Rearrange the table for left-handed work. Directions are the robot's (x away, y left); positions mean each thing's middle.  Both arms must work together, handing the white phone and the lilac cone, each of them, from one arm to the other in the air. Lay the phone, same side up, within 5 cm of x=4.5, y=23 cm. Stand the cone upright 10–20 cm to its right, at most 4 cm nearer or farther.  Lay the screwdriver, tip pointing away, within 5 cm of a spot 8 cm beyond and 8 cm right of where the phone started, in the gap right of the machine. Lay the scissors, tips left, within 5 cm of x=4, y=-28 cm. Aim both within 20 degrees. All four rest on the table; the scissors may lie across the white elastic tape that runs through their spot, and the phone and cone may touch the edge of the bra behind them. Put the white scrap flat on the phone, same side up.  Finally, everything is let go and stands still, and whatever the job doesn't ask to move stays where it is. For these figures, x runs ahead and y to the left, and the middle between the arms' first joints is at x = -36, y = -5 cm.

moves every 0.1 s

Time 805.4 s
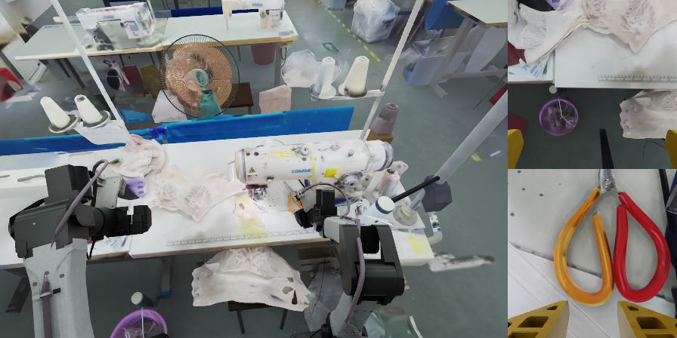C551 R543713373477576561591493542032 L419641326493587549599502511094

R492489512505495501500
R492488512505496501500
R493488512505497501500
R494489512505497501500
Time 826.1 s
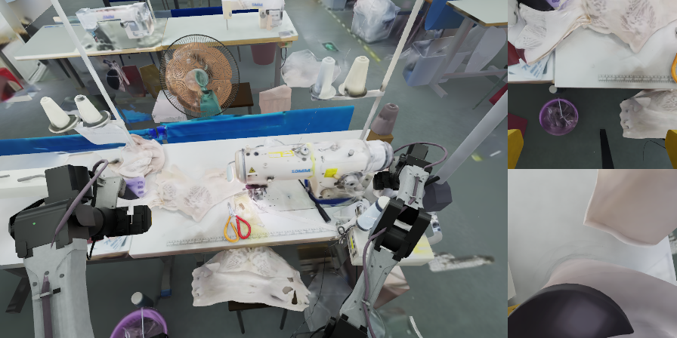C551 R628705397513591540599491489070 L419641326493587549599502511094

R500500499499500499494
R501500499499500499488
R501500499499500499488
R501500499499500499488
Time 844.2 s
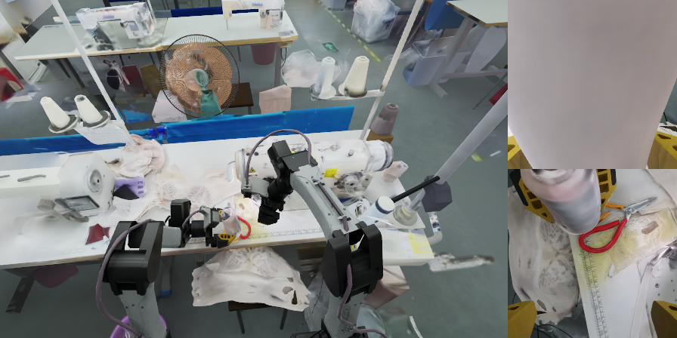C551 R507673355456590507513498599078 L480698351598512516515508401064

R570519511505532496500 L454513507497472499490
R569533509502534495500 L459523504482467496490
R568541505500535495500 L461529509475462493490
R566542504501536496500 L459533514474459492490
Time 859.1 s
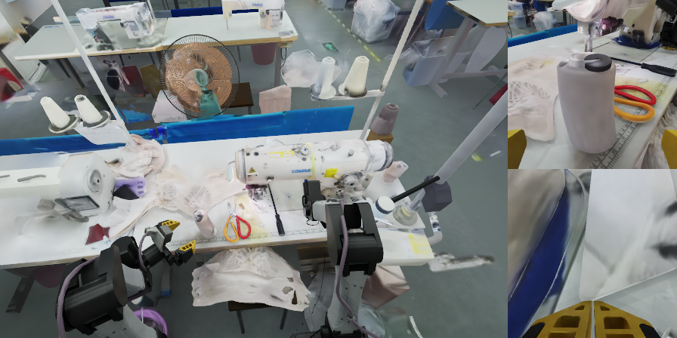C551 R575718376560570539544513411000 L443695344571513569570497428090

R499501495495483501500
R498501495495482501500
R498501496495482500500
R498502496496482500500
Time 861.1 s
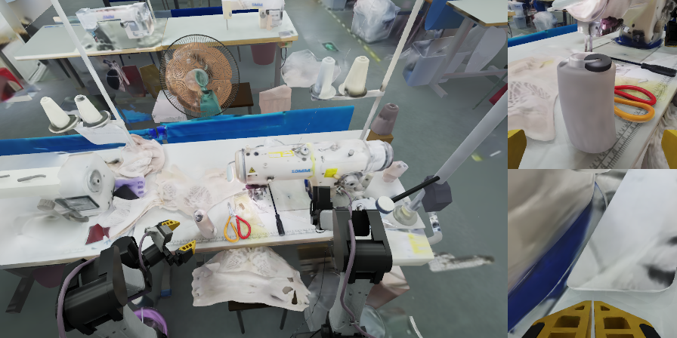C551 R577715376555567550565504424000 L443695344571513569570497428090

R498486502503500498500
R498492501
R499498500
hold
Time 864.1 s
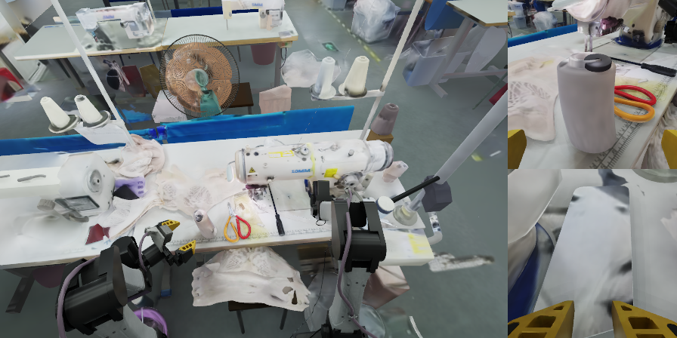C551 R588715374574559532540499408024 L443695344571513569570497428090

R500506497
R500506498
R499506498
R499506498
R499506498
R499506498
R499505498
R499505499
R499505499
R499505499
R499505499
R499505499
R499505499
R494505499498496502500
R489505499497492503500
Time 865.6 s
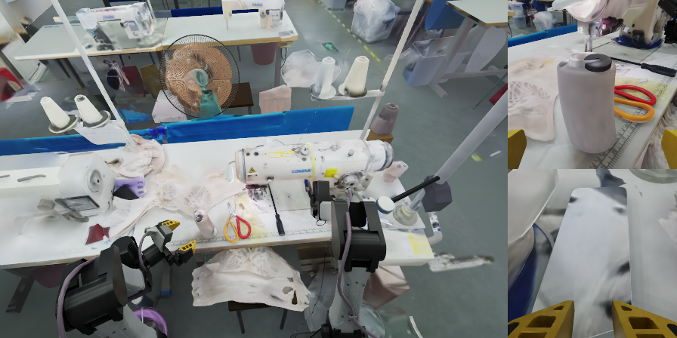C551 R588715374575558532539500408024 L443695344571513569570497428090

R484505498497490503500
R480505498496487504500
R476505498495486506500
R474505497494486507500
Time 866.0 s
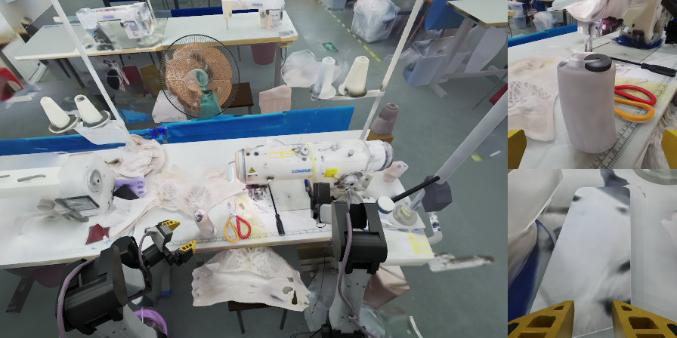C551 R587715374574558535543500410024 L443695344571513569570497428090

R472505498493484510500
R471504500492482511500
R469504500491479512500
R469504500491478511500
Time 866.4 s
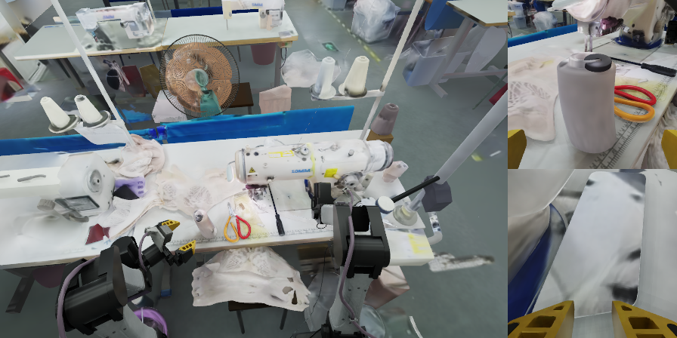C551 R583716374565566539552499414024 L443695344571513569570497428090

R468504500492477510500
R472499501494478507500
R476497500496483506500
R480497500498488505500
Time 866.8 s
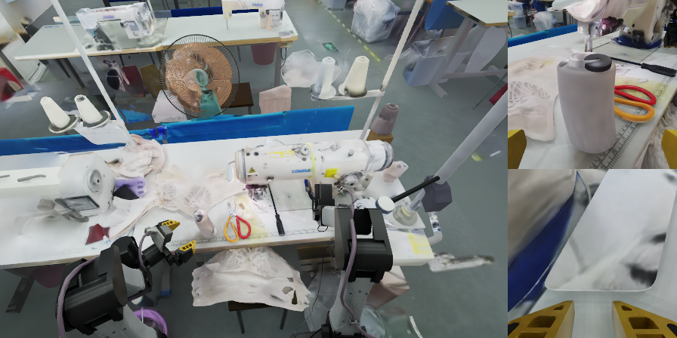C551 R580717373556571542564496423024 L443695344571513569570497428090

R481488499501495503500
R481479498504501502500
R482478500505501502500
R484480503506501501500
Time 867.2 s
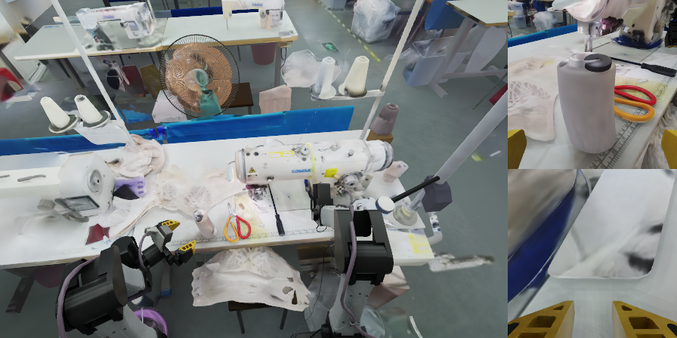C551 R578716372555572541563496422025 L443695344571513569570497428090

R487483505505499501500
R487483506505498501500
R487483506504498501500
R487483506504497501500
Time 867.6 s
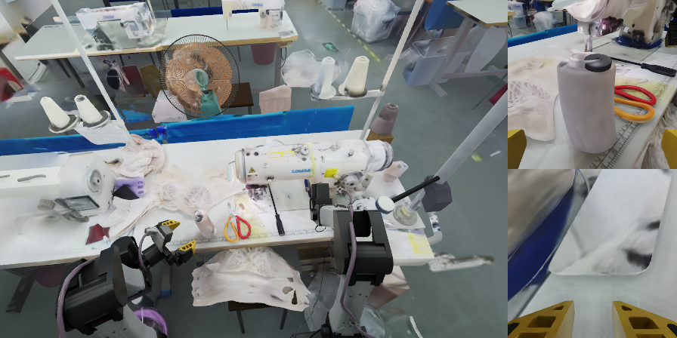C551 R577715371555573541562497422025 L443695344571513569570497428090

R490485507505498501500
R495487507504499500500
R500488505504500499500
R504488504503501498500
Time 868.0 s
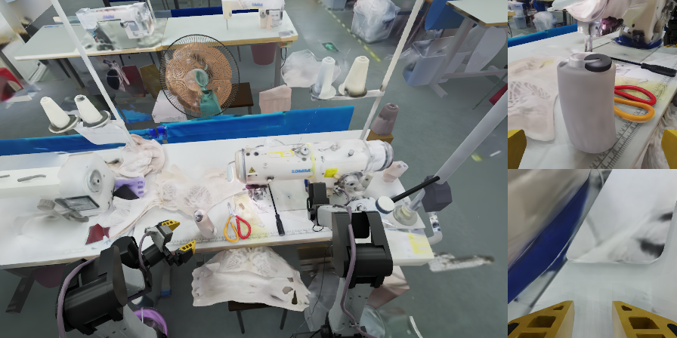C551 R573714372553573543564499423025 L443695344571513569570497428090

R504490504503501498500
R504494503
R504496502
R504496502
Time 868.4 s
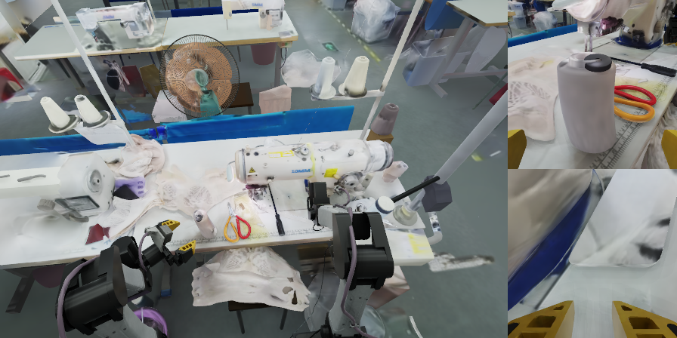C551 R574713372553572544564500423025 L443695344571513569570497428090

R503496502
R502497502
R502498502
R501498502
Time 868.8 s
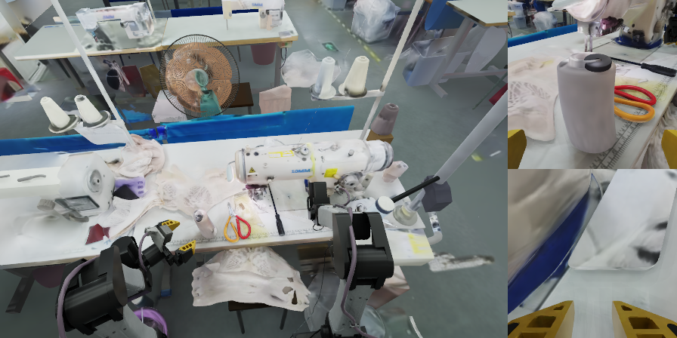C551 R574713373554572544563500423025 L443695344571513569570497428090

hold
hold
hold
hold
R508501501502504498476
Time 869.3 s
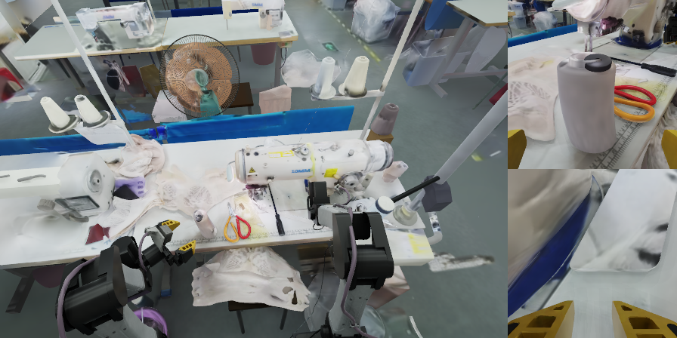C551 R574712373554571545563500422015 L443695344571513569570497428090

R516502502505509497476
R521504501506512495494
R524509499506515495500
R524516495502516496500
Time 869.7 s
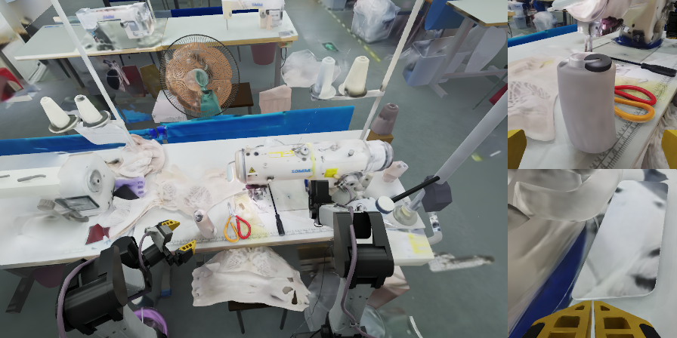C551 R579709376562563546556505417000 L443695344571513569570497428090

R523520493500515497500
R521518493499514499500
R519517493498513500500
R516516494497510501500
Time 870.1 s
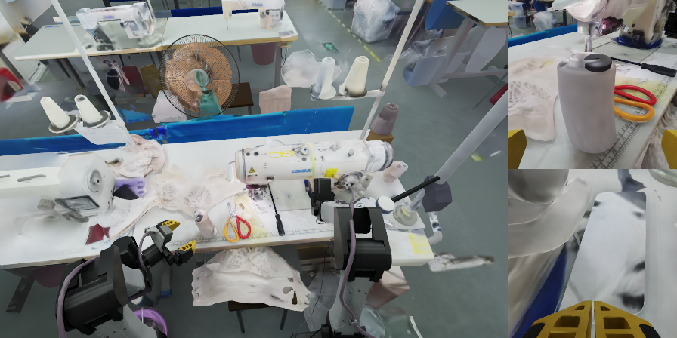C551 R585709376568561540546506411000 L443695344571513569570497428090

R513518495497507502500
R511519495497505502500
R509520496496503501500
R506520495496502501500
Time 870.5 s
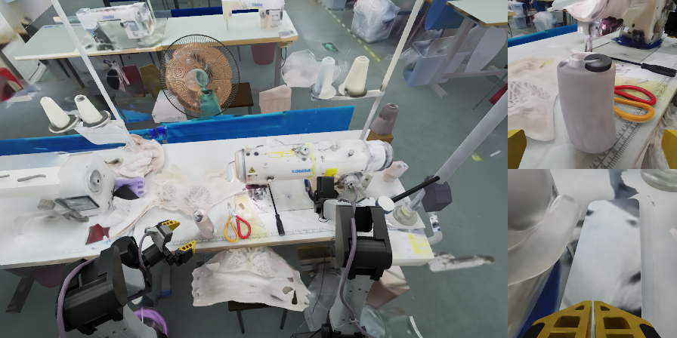C551 R587709377570561538542507410000 L443695344571513569570497428090

R504519495496501501500
R503521495494500502500
R502524494492499503500
R500526494492498503500
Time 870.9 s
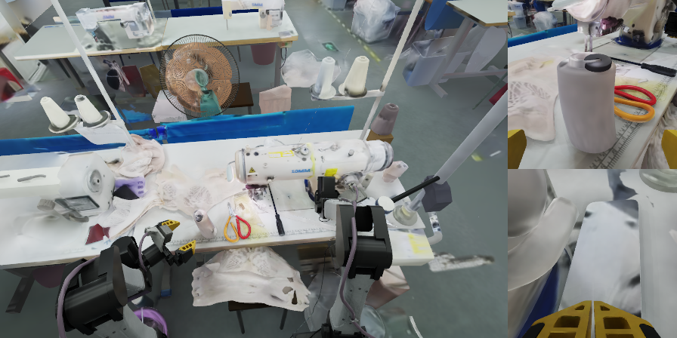C551 R588710377570561537542507410000 L443695344571513569570497428090

R498528493492498504500
R496529493491498504500
R495531493491497505500
R495529493492497504500
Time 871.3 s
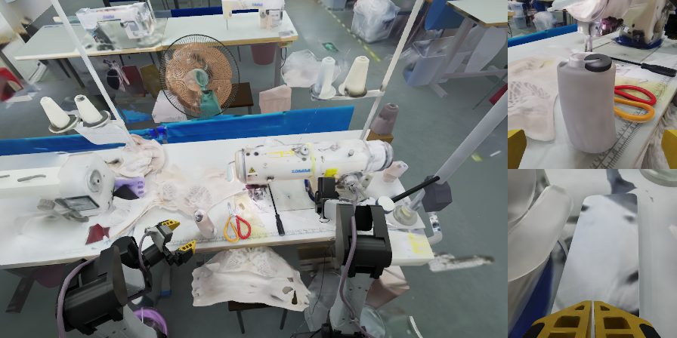C551 R588711376569562536542506409000 L443695344571513569570497428090

R496525494493497504500
R496525494493497504500
R496525494493497504500
R496525494493497504500
R496525494493497504500
R495522495493497503500
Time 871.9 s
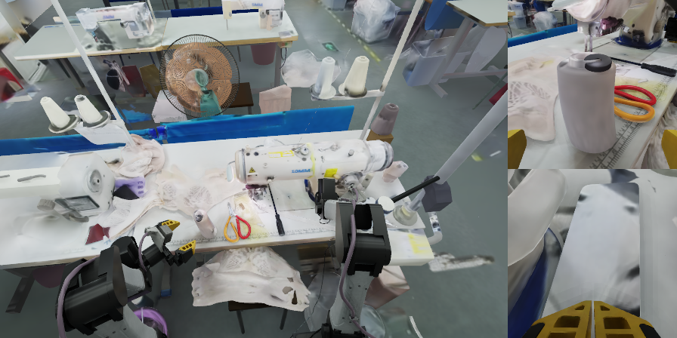C551 R588714376568565535543504410000 L443695344571513569570497428090

R496514496495498502500
R498510496497500501500
R498509496497500501500
R498509496
R498508496
R499509496
R499509496
R499509496
R498508496
R499509496
R499509496
R499509496
R494509496497498501500
R490509497498497501500
R488509496498496502500
R487510496497495502500
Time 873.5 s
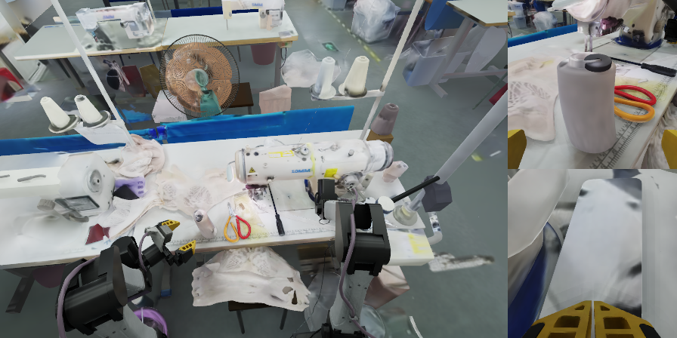C551 R588715376567565535544504410000 L443695344571513569570497428090

R484510495497493502500
R482509495497492502500
R479510495497490503500
R476510494497489503500
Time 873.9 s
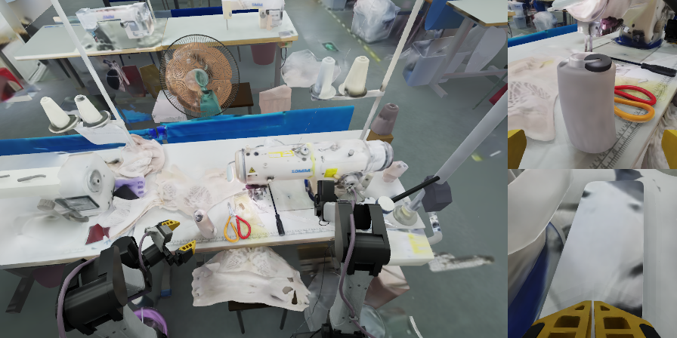C551 R587715376568563538546503411000 L443695344571513569570497428090

R474510494496488504500
R474510494496488505500
R479510494497491505500
R482510494497493505500
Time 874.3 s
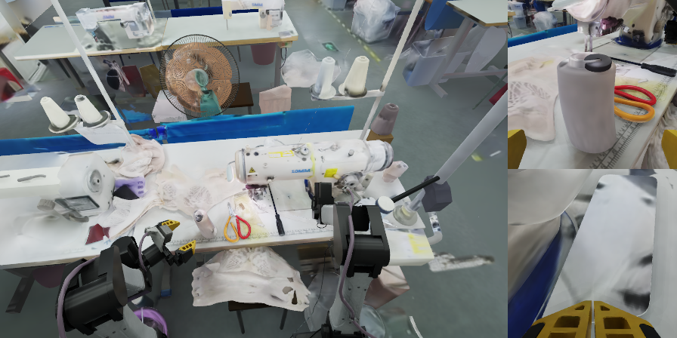C551 R584715376566563541552502415000 L443695344571513569570497428090

R484510494497495505500
R485509494498495506500
R485509494498496506500
R485509494498496506500
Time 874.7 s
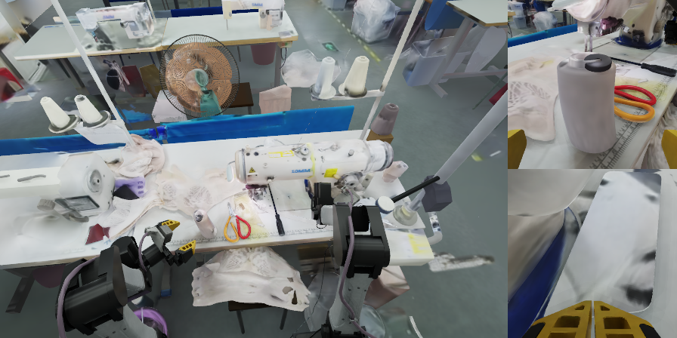C551 R582716375563565542554502416000 L443695344571513569570497428090

R488509495498497504500
R495504497
R504499496
R505498496500503498500
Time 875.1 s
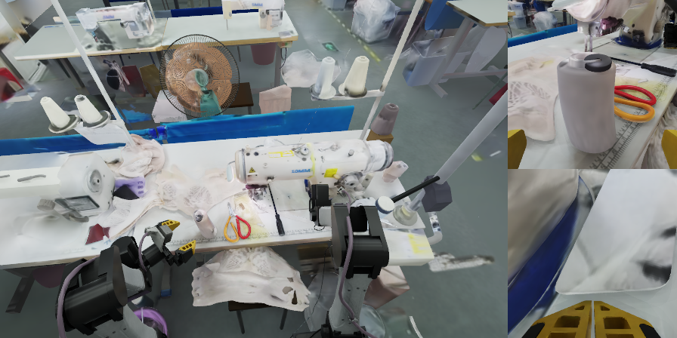C551 R579718375558568544558503418000 L443695344571513569570497428090

R505498496500503498500
R505499496
R505498497
R504498497
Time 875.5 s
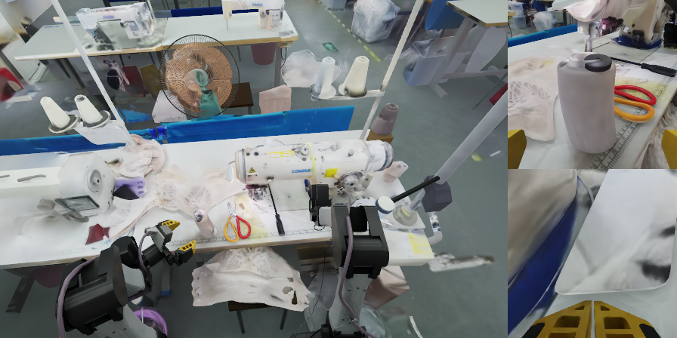C551 R579718375558568544557504418000 L443695344571513569570497428090

R504498497
R504498497
R504498498
R503498499
